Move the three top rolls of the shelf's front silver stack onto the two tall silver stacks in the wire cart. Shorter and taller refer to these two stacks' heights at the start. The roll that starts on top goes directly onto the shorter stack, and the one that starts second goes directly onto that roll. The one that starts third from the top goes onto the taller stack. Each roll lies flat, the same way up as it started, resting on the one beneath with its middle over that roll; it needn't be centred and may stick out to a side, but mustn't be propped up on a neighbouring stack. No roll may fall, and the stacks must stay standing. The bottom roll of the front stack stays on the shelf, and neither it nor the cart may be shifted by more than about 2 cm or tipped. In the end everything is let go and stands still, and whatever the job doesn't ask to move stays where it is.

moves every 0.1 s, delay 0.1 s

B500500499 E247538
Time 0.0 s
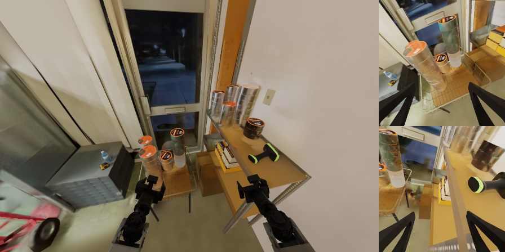C535 R573642324498537593596474512089e586645169 L450643324500538592595529488089e437644168 E496536

L499502499 E248537
L500503499 E280518
L500502499 E352498
L500502499 E424499
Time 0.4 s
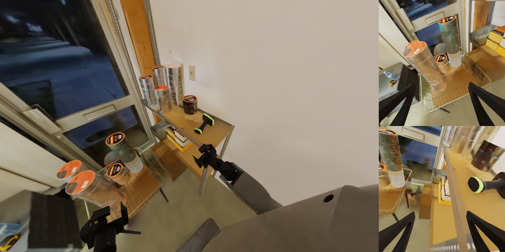C543 R512641343445537575571474565089e613644224 L411643272446538575584529545089e491644138 E465543

E480499
hold
B503503505
B505505511
B507508516
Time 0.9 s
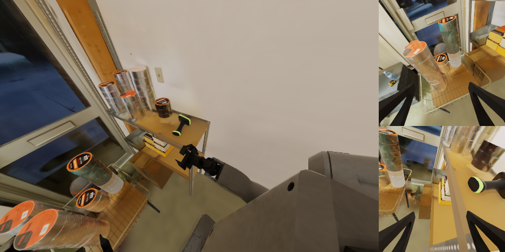C543 R483644335428537558552474582089e612648247 L405646240429538559570529566089e517647131 E449543

B509509518
B509510519
B510510519
B510510519
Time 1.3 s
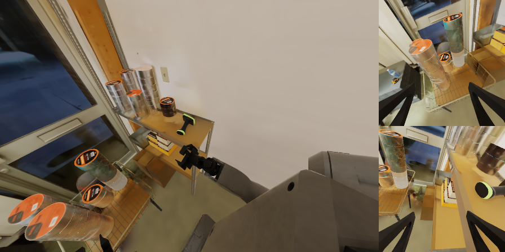C543 R485641337427538557551474582089e614644249 L407642241428538558569529566089e520643133 E449543

B510510519
B510510519
B510510520
B510510519
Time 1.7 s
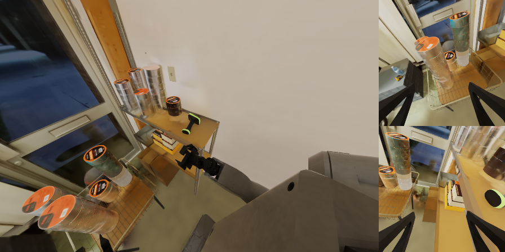C543 R483640337427538557551474582089e612643248 L405642241428538559569529566089e517643133 E449543

B509510519
B509510519
B509511519
B510511519
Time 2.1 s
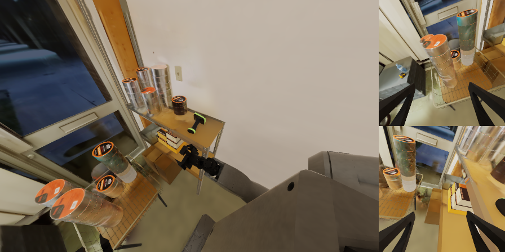C543 R485641338427538557551474582089e614644250 L407642242428538558569529567089e520644134 E449543

B510511519
B510510519
B510510519
B510510520
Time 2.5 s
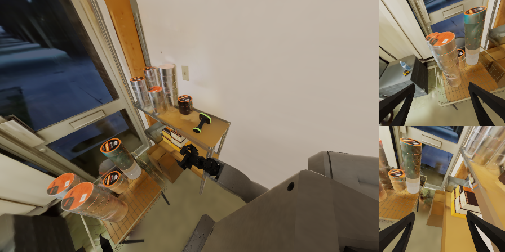C543 R483641339427538557551474582089e612645252 L405643243428538558569529567089e518644135 E449543

B510510519
B510510519
B510510519
B510510519
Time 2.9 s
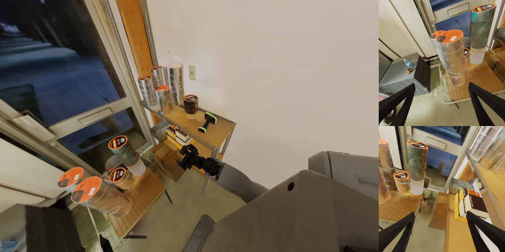C543 R483641340428538558552474581089e611644251 L403642246429538559570529565089e514644136 E449543

B510510519
B510510519
B510510519
B509510519
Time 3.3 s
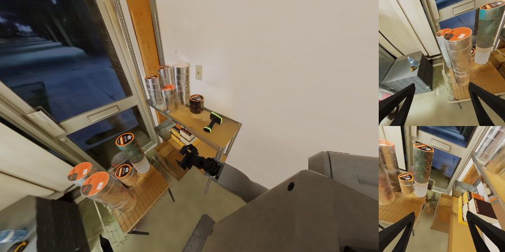C543 R483641344428538558552474582089e612644255 L404643249429538559570529566089e516644139 E449543

B509510520
B509510520
B510510519
B510510519
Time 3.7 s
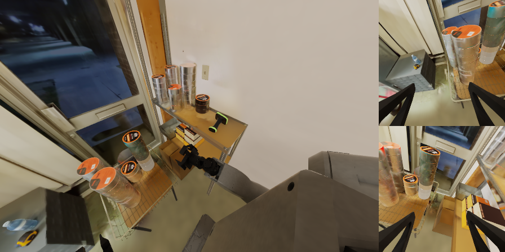C543 R486640338427538557551474582089e616643251 L408642242428538558569529567089e522643134 E449543

B510510519
B510510519
B510510519
B510510519
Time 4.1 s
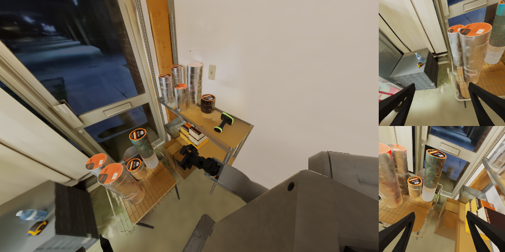C543 R485638340427538557551474582089e615642252 L408640244428538558569529566089e520641136 E449543

B510510519
B510510519
B510509519
B510509519
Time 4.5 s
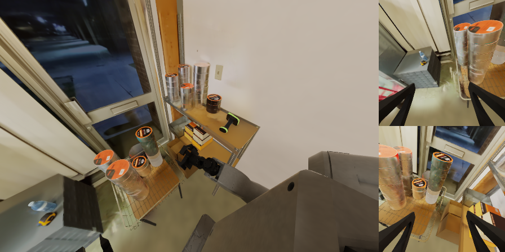C544 R480640336427538558551474582089e609643247 L401641241429538559569529566089e513642132 E449543

B510509519
B510510520
B510510520
B510510519
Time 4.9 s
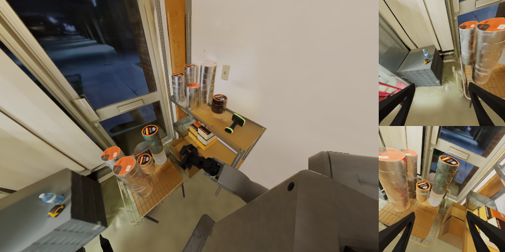C543 R484640338427538557550474582089e614644251 L406642242428538558569529567089e520643134 E449543

B510510519
B510510519
B510510519
B510510519
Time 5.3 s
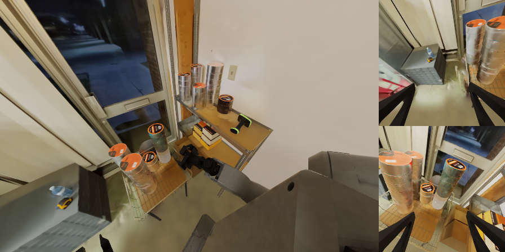C543 R484640339427538557550474582089e614643252 L407641243428538558568529567089e521643135 E449543

B510510519
B510510519
B510509519
B510509519
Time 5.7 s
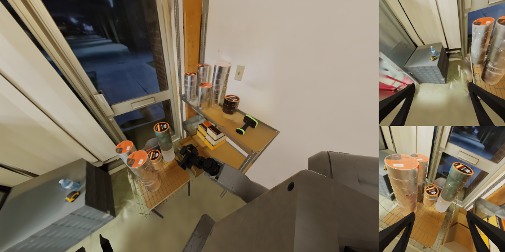C543 R483641336426538556550474583089e613645250 L406643240428538558568529567089e520644133 E449543

B510509519
B510510520
B510510520
B510510519
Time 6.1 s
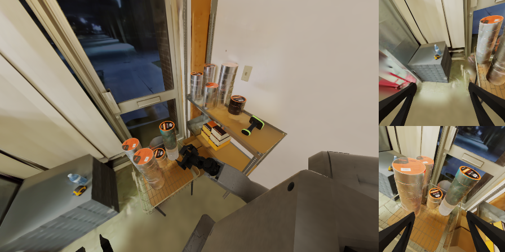C543 R486640338427538557550474582089e616643251 L408642242428538558569529567089e522643134 E449543

B510510519
B510509519
B510509519
B510509519
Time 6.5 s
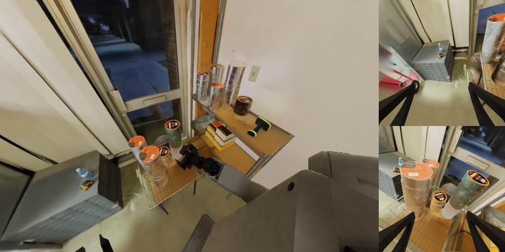C543 R484641342427538557551474582089e613644254 L406643246428538558569529566089e519644138 E449543

B510510519
B510510519
B510510519
B510510519
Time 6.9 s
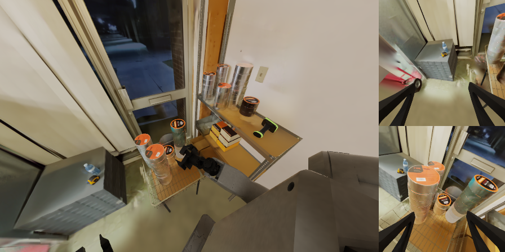C543 R482643339427538558551474582089e611646251 L403645244428538559569529566089e515646135 E449543

B510509519
B510509519
B510509519
B510509519
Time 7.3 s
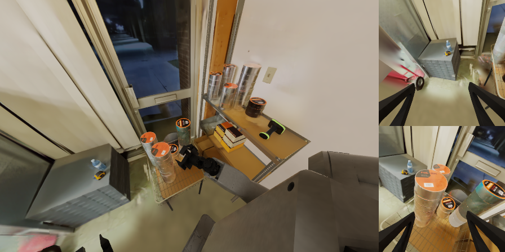C544 R485641341427538557551474582089e614644254 L407642245428538558569529567089e520644137 E449543

B510510519
B510510519
B510510520
B510509520
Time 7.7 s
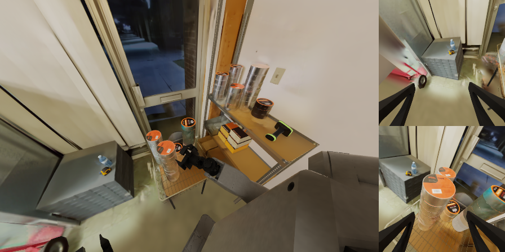C543 R484637334427538557550474582089e614640247 L407639238428538558569529567089e520640131 E449543

B510509519
B510509519
B508507513
B505504508
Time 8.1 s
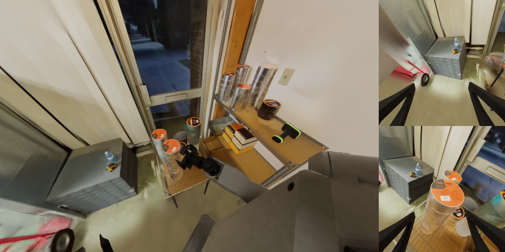C543 R483641339426538556550474583089e614644253 L407643242427538557568529567089e521644136 E449543

hold
hold
hold
hold
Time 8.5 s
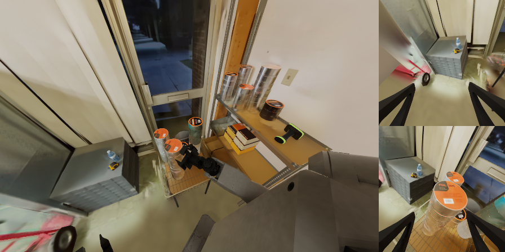C543 R484641339426537556550474583089e614644253 L407643243428538557568529567089e521644136 E449543

R500500501e500500500
R500499505501501501500e498501502
R499497511502502502500e497502505
R498494517502503503500e494504508
R499492523503503504500e492505511
R499488529504504505500e490505513
R500487534504506506500e489506515
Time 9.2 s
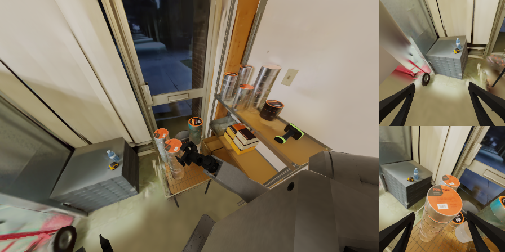C543 R483639345427532560554474580089e612646255 L407643243428538557568529567089e521644136 E449543

R500485539504507508500e487507518
R501481543505507509500e486507520
R504479547506508509500e485507522
R506476550506509510500e483506524
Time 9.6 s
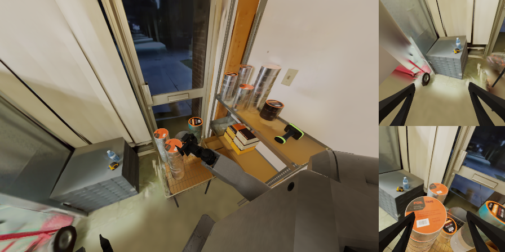C543 R484632361430521568564476573089e607648262 L407643243428538557568529567089e521644136 E449543

R508473554506510511500e482506526
R511470556506510512500e480506527
R515466559506511513500e479505529
R520464560506513514500e478504530
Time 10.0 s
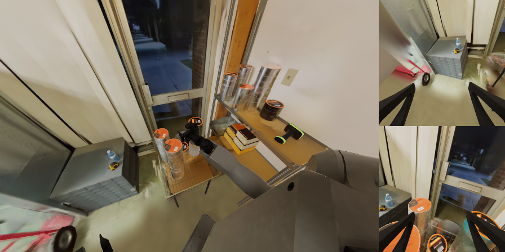C543 R488622382438505579577483561089e600650271 L407643243428538557568529567089e521644136 E449543

R524462561506513515500e478502531
R529460561506514516500e477501532
R535459561506515518500e477500533
R539459560505515519500e476498533
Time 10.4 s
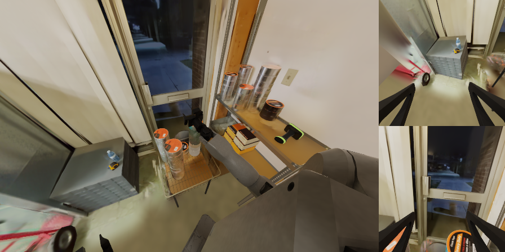C543 R498607406456487589590497544089e592651282 L407643243428538557568529567089e521644136 E449543

R543460558505515519500e476497533
R549460556505516520500e476495534
R553462552504516521500e476494534
R557465549504516522500e476492533
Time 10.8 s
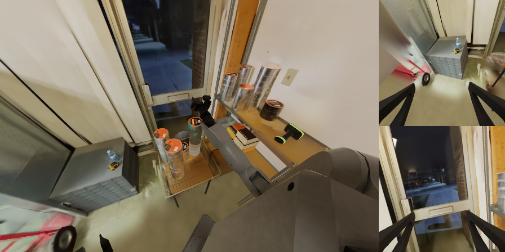C543 R517593428482473594595521524089e582650294 L407643243428538557568529567089e521644136 E449543

R560468546503516523500e476490533
R561473542502516523500e477489533
R563477538502517524500e478487533
R563481534502516524500e479486532
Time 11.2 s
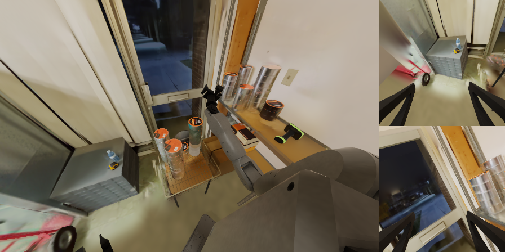C543 R541582446514469594587550504089e574646306 L407643243428538557568529567089e521644136 E449543

R561487530502515525500e479485530
R561492526501515525500e480484529
R557498522500514525500e481484528
R554502519500514525500e482483527
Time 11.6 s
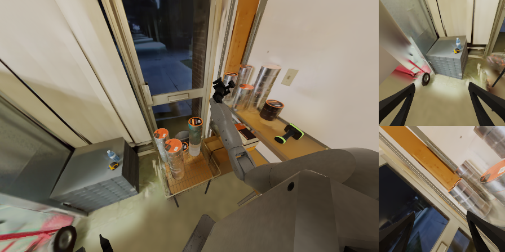C543 R566578458543479588564576488089e566641317 L407643243428538557568529567089e521644136 E449543

R550506516500513524500e484483525
R544510514500512524500e485482524
R540512512500511523500e486483522
R534514510499510523500e487483521
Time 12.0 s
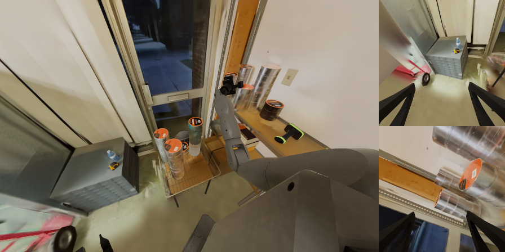C543 R584581463561495579536591479089e560635325 L407643243428538557568529567089e521644136 E449543

R530516508499510522500e488483520
R525516507499509520500e489484518
R520516506499507519500e490485516
R516516505499506518500e492486514
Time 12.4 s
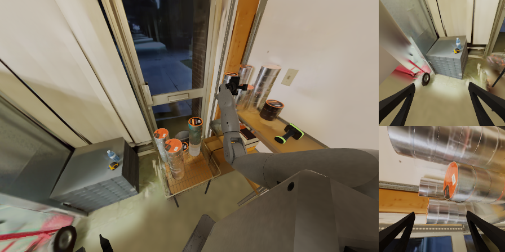C543 R597589467570518569501596474089e555629333 L407643243428538557568529567089e521644136 E449543

R512514504499506516500e493487513
R510513504499505513500e494488511
R507511504500504511500e495490509
R505510503500503509500e496492507
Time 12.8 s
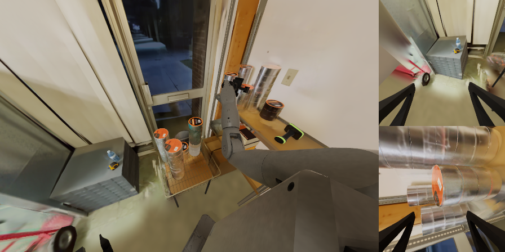C543 R602594468569533564479594473089e553624337 L407643243428538557568529567089e521644136 E449543

R503507502499502507500e497494505
R502504501499502505500e499496504
Re500498502
hold
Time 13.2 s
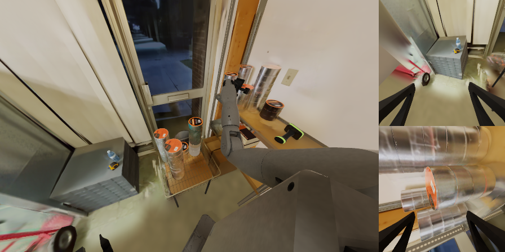C543 R604597468568540561471592473089e552622339 L407643243428538557568529567089e521644136 E449543

hold
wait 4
R507508505499500501500
R515516510498500503500
R520521512497500503500e487486510
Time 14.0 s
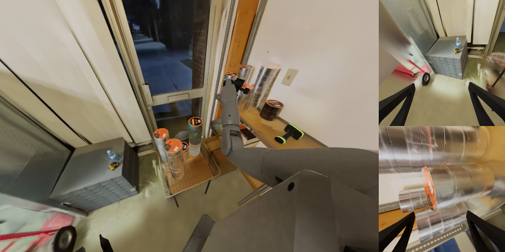C543 R604599470567542561469591472089e552621340 L407643243428538557568529567089e521644136 E449543

R522519512497500503500e482482512
R514513513
R505510515
R504514508e490492504
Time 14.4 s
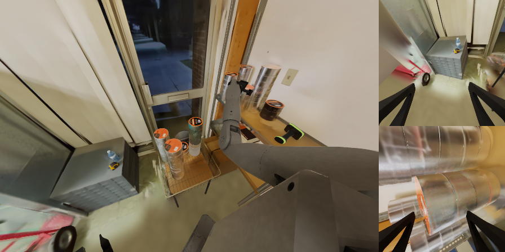C543 R613605475566546559465589470089e549616344 L407643243428538557568529567089e521644136 E449543

R504520502e486496500
R499518500
R495517500
R496514500
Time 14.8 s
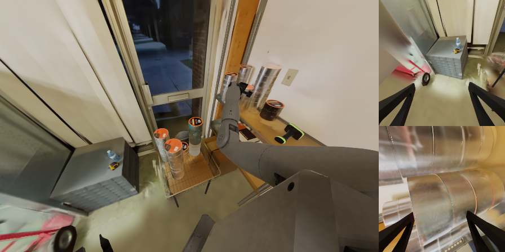C544 R621614473568545559465590472089e550619342 L410648242428538558569529566089e523649133 E449543

R496513500e494500498
R496512500e494500499
R495512500
R496512499
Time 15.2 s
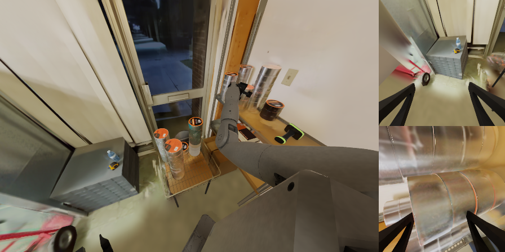C544 R621614473568543559466590472089e549619342 L410648242428538558569529566089e523649133 E449543

R496512499
R496511499
R496511499
R494510498501499498500
R492510495504499495500
R490510493506499492493
R489509492507500491493
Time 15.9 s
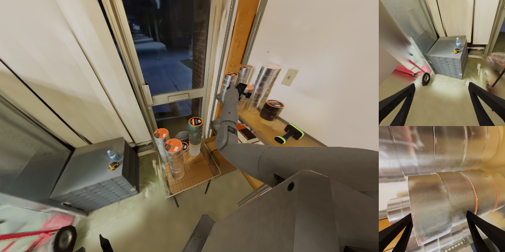C544 R620614472570536561473593477089e548622340 L410648242428538558569529566089e523649133 E449543

R488508492508500491489
R487508493508499491493
R488504494508499491490e491513484
R490500495508499491494e492509487
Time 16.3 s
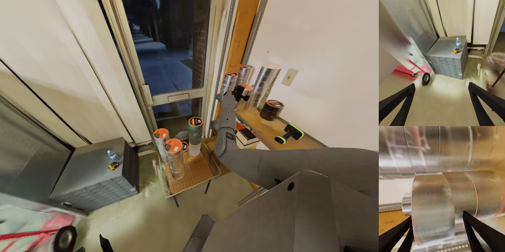C544 R618613470575516565488599490076e547628334 L410648242428538558569529566089e523649133 E449543

R492493497507499493494
R496486499506500493500
R500485501505500494500
R503486502505500495500
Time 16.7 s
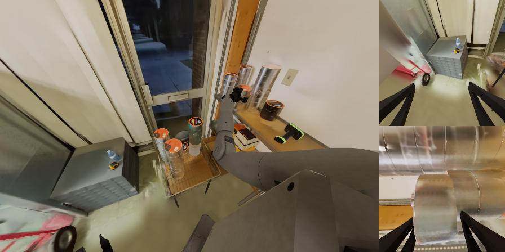C544 R616612469575504566497600498068e545630331 L410648242428538558569529566089e523649133 E449543

R503487501503500496500
R502488501502500498500
R502489500e497497503
R502489500
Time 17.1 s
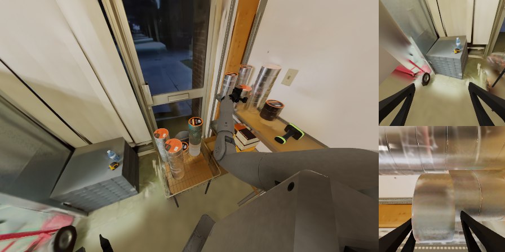C544 R616612469575501566499600499068e546631330 L410648242428538558569529566089e523649133 E449543

R501488500
R501488500502501498500
R502490500
R502493500
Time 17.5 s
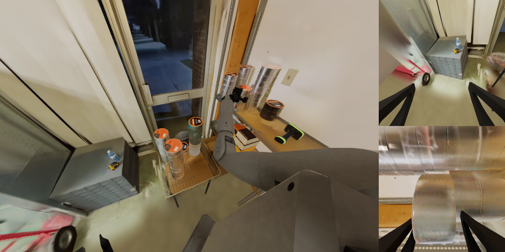C544 R616612469575501566499600500068e546630331 L410648242428538558569529566089e523649133 E449543

R500495500
R500497500
hold
hold
